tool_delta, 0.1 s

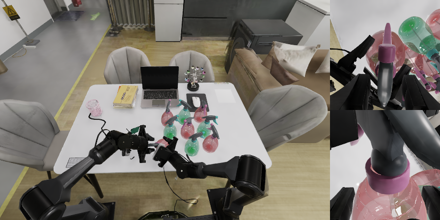R -19 727 388, -49 43 76, 49 -59 65, 69. L -64 656 354, 49 80 35, -4 -38 92, 33. Camera 864, 0 75 66, 100 0 0

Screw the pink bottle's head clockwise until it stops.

R500500500500500500479 L502500504499499499467
